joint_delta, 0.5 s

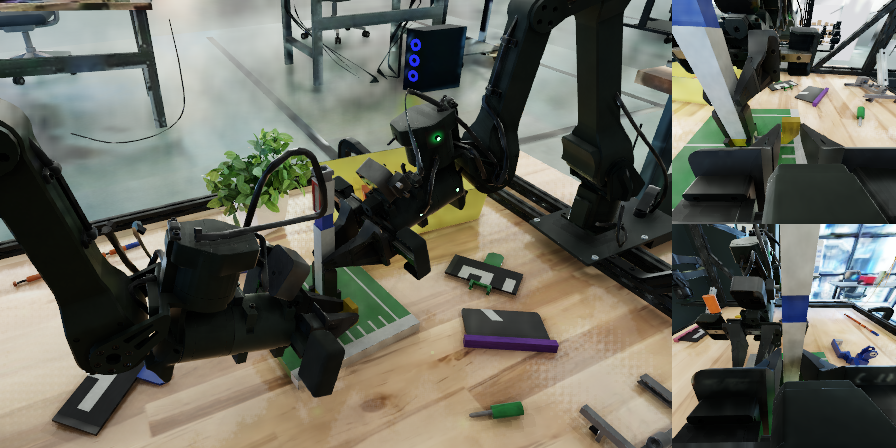R joints -10 108 28 65 -14 -4, 34 -30 96, -8 96 -27, 100 9 0, 18. L joints -6 121 41 61 -10 -5, -26 -23 58, 6 -94 -33, -100 -8 4, 20. Camera -391 168 452, 75 -37 -55, -45 -89 0

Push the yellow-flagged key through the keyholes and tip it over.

R500502500502500500482 L516496498496511505480
